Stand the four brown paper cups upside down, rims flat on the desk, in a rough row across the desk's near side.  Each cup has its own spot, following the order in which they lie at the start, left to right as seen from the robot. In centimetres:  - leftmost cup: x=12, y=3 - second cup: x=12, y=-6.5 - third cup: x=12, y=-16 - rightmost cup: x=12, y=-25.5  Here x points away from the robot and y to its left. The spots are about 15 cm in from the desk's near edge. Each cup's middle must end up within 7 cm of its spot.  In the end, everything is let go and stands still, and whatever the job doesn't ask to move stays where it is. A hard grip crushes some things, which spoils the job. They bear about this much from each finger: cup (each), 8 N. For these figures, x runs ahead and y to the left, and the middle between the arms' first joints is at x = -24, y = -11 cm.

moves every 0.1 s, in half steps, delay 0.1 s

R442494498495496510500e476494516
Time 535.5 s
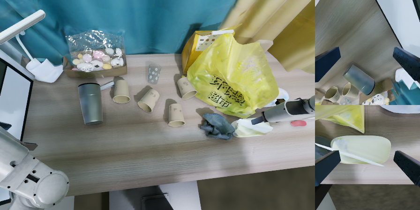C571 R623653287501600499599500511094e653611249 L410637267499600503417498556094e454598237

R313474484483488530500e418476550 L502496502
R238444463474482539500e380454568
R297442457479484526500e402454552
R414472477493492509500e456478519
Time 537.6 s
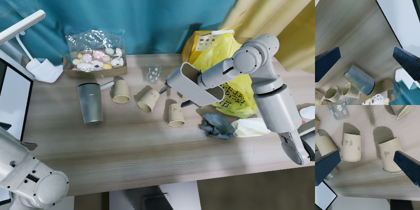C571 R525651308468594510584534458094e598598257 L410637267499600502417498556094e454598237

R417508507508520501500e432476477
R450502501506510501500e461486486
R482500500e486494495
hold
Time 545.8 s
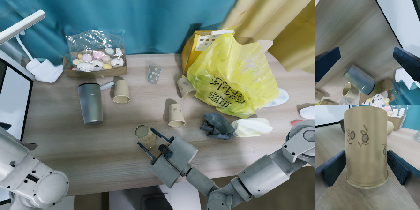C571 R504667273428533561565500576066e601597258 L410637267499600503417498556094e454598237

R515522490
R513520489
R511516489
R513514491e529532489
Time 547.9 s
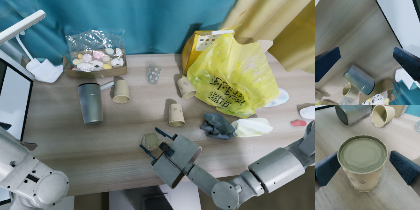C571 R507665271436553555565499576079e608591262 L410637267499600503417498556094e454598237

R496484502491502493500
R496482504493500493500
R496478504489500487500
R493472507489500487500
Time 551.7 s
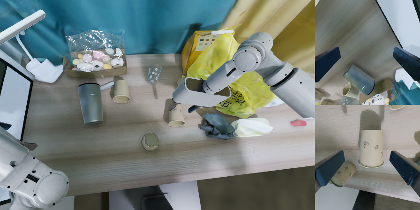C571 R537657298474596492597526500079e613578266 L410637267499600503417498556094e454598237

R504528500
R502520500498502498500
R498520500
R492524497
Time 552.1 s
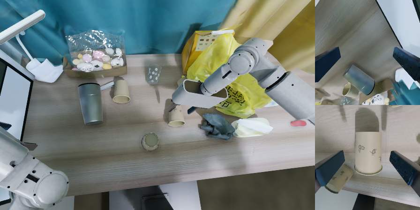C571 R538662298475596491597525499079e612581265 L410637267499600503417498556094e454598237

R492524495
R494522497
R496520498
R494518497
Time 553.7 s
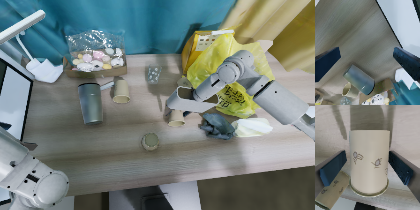C571 R535672297475596491597525499072e608586264 L410637267499600503417498556094e454598237

R500500500500500500495
R500500500500500500495
R500500500500500500495
R500500500500500500495
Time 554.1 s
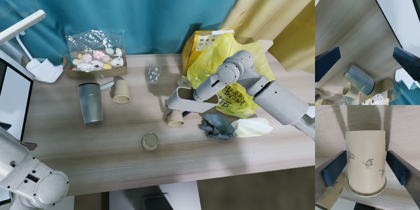C571 R535672297475597491597525499066e609586264 L410637267499600503417498556094e454598237

R500500500500500500495
hold
hold
hold
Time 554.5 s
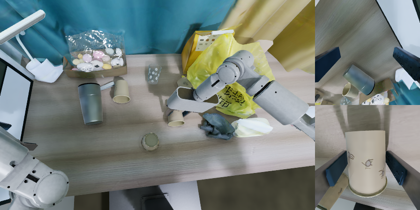C571 R536672297476597491597524499062e609585264 L410637267499600503417498556094e454598237

R500494500
R502490500
R506482503
R506476505
R506476505
R504486502
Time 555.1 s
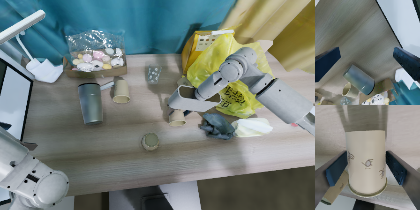C571 R537668297476597491597524500062e610584264 L410637267499600503417498556094e454598237

hold
hold
hold
R499492494516498500500
R495482489534496500500
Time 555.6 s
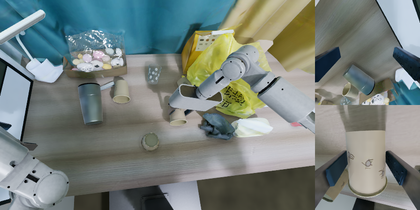C571 R536667297476597493597525500062e611583265 L410637267499600503417498556094e454598237

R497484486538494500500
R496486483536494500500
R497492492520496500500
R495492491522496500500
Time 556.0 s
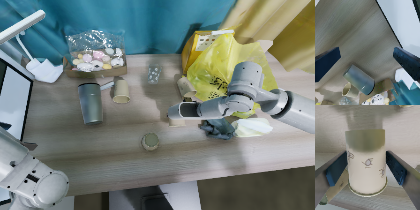C571 R535663293475595516597524509062e621581266 L410637267499600503417498556094e454598237

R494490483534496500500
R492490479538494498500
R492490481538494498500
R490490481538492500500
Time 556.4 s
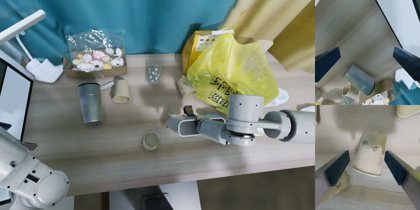C571 R533661290475587542597520517061e619579266 L410637267499600503417498556094e454598237

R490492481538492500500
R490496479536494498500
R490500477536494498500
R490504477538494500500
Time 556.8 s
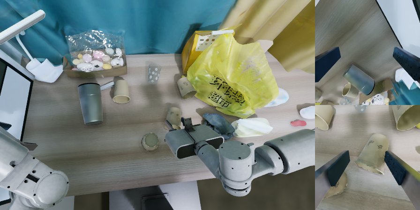C571 R532660286474572564596513525061e610583264 L410637267499600503417498556094e454598237

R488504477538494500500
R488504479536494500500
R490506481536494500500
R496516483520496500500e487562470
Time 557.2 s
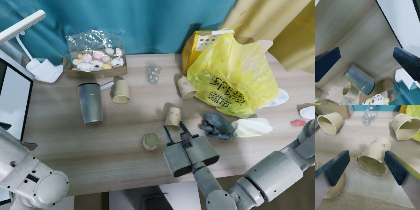C571 R530660283471550582595504531061e601592260 L410637267499600503417498556094e454598237

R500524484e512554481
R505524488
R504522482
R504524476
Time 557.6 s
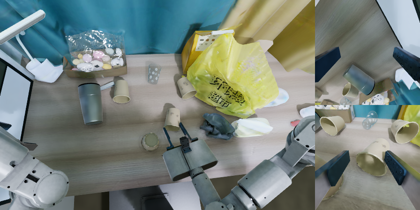C571 R531662281471547583595503532061e601600256 L410637267499600503417498556094e454598237

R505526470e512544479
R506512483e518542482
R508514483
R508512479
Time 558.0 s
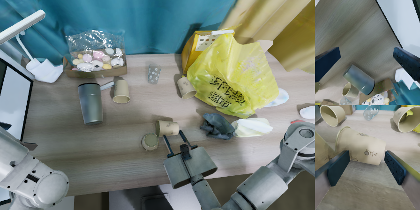C571 R532668275470549582595504532061e602607253 L410637267499600503417498556094e454598237

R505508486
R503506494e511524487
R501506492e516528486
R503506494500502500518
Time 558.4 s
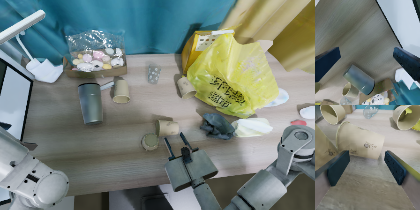C571 R533669273470549582595503532061e603610251 L410637267499600503417498556094e454598237

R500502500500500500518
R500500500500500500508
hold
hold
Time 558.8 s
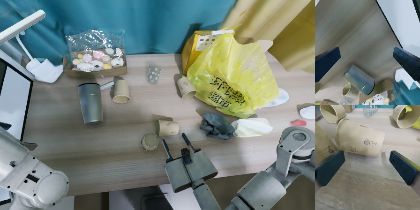C571 R533670272470549582595503532079e604611251 L410637267499600503417498556094e454598237

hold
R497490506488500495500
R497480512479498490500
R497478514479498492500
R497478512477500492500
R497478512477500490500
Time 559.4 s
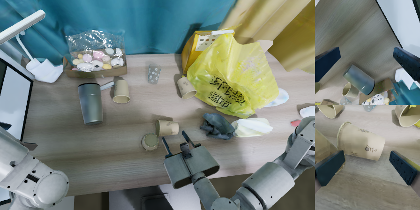C571 R532666274474565572594502533079e606603256 L410637267499600503417498556094e454598237

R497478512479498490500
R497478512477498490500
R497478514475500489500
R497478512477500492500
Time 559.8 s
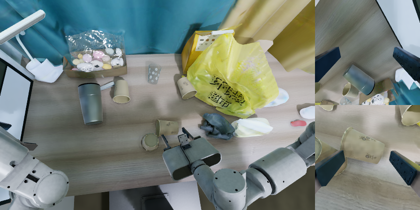C571 R531662276478577560594500534079e608596260 L410637267499600503417498556094e454598237

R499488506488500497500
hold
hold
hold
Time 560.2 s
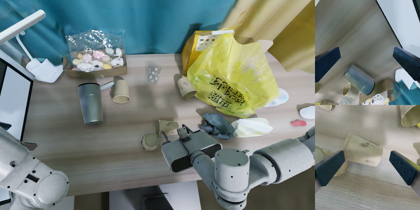C571 R531659278480581555594500534079e610591262 L410637267499600503417498556094e454598237

R506488499495508512500e521496506
R520454500484524537500e571486517
R534424502479534550500e605476519
R532434503484526539500e587478511
R515472506494510515500e540490504
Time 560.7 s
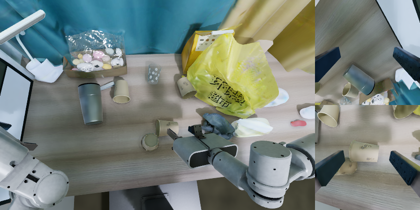C571 R536649277468581550595528515079e622589264 L410637267499600503417498556094e454598237

R504496502
R500500500
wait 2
R495506493491504505500e506508499
R482522478470518521500e517528490
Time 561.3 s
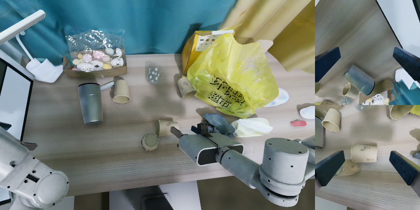C571 R536647277465580548593534511079e628590264 L410637267499600503417498556094e454598237

R466536464446538539500e530554479
R454538461426556551500e538574468
R449526472414568557500e547582457
R454512495409576559500e552582449
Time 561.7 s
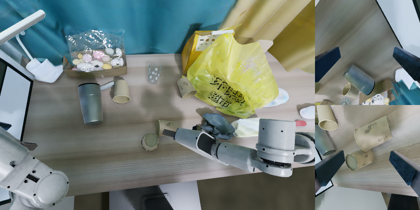C571 R527653270450583525574555461079e633600259 L410637267499600503417498556094e454598237

R469502525412578557500e552574445
R487496547424572550500e548562447
R503498553442558538500e537546456
R508500537466534521500e521526472
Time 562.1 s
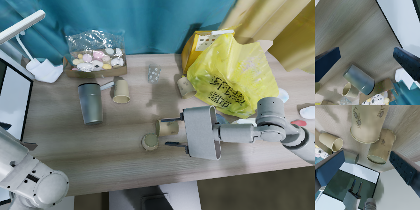C571 R522653277428568512514531406079e643614249 L410637267499600503417498556094e454598237

R505502515487512507500e507508491
R502500502
hold
hold
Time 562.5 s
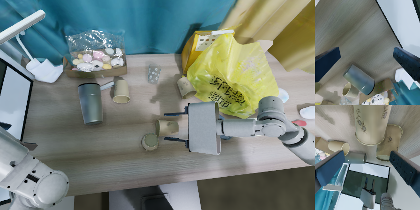C571 R523653280425565512502521402079e645617246 L410637267499600503417498556094e454598237

hold
R502512500
R504524500
R504528498
R504528498
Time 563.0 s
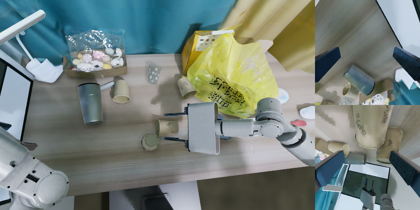C571 R523656280424564513502522402079e645618245 L410637267499600503417498556094e454598237

R504528500
R504520500
R502520502
R498524504
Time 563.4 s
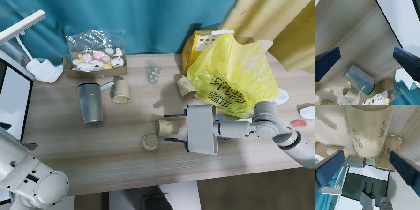C571 R524662281425564513502522402079e646621243 L410637267499600503417498556094e454598237

R496526504
R495526506
R496526504
R498520502
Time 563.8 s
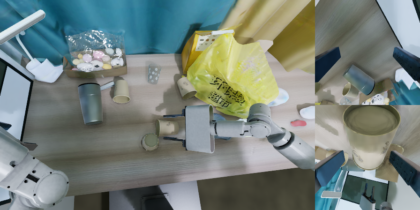C571 R523667282425565513502522402079e645622241 L410637267499600503417498556094e454598237

R498516502
R498516504
R498510502
R498506500
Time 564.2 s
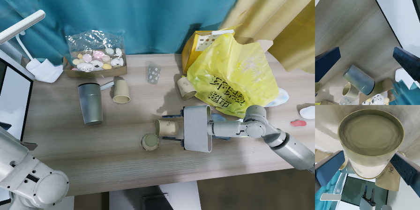C571 R523671283425565513502522402079e644623240 L410637267499600503417498556094e454598237

R500502500498502500495
R500500500498502500495
R500500500500500500495
R500500500500500500495
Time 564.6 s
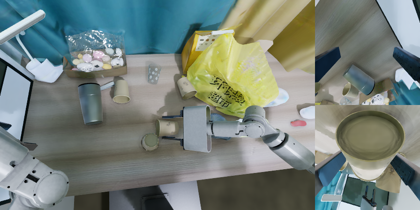C571 R523671283425565513501521402074e644624240 L410637267499600503417498556094e454598237

R500500500500500500495
R500500500500500500495
R500500500500500500495
R500500500500500500495
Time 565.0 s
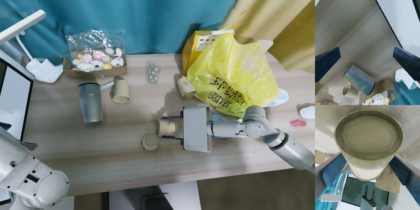C571 R523671283425565513501521402068e644624240 L410637267499600503417498556094e454598237

hold
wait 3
R500496500
R500492498
R502482496
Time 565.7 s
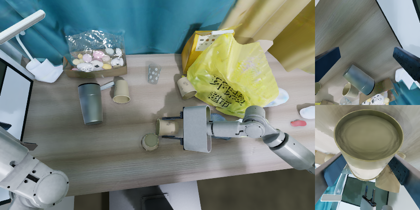C571 R523671282425564512502520402066e644623241 L410637267499600503417498556094e454598237

R505474494
R504474496
R502482498
R502480500
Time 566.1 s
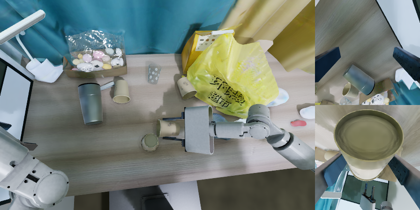C571 R523666281425565512502520402066e645622242 L410637267499600503417498556094e454598237

R502476500
R500474500
R500472500
R500480500
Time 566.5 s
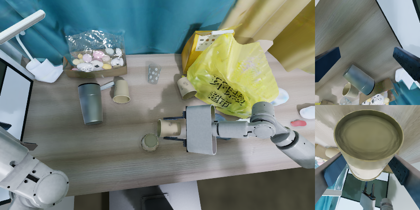C571 R523661280425565512502520402066e645620243 L410637267499600503417498556094e454598237

R500492502
hold
hold
hold
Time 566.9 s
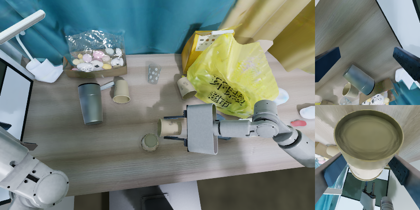C571 R523659280425565512502520402066e645618245 L410637267499600503417498556094e454598237

hold
R502496498511490491500
R504492496520482480500
R504490496522480478500
R505492494524480478500
R507494493524480478500
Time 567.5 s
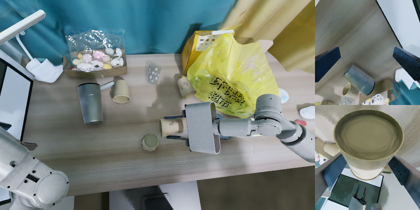C571 R525658280434574514520534408066e642613250 L410637267499600503417498556094e454598237

R507494493522480478500
R507494493522480478500
R507494493524480478500
R507494493524480480500
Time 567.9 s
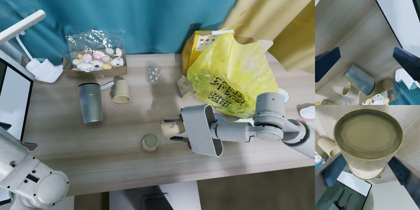C571 R526657278443581517537543418066e638607255 L410637267499600503417498556094e454598237

R507494493522480480500
R507498493522480478500e471460523
R505500492524480478500e470460521
R507502495524480478500
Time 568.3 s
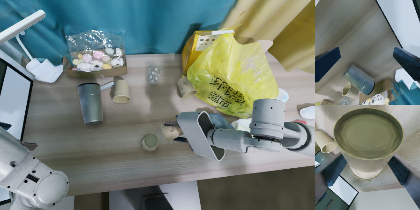C571 R528656277454585524556549433066e632600260 L410637267499600503417498556094e454598237

R507504495524480478500
R505506492522480478500
R505506490522478478500
R505506492524478478500
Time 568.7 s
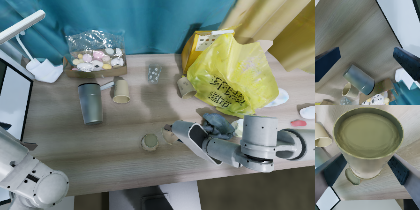C571 R530658275464587533574548452066e624595262 L410637267499600503417498556094e454598237

R507506495524480478500
R505508492522480478500
R505512492522480478500e459474504
R505514492522480480500e458476502
